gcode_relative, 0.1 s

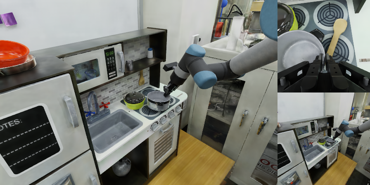R 708 -175 64, 44 6 -89, -4 -99 -9, 7. Camera 239 448 523, 65 -57 -50, -68 -73 -4

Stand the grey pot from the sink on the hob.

G91 G1 X0.0 Y0.0 Z0.0 A0.0 B0.0 C0.0 S0.0
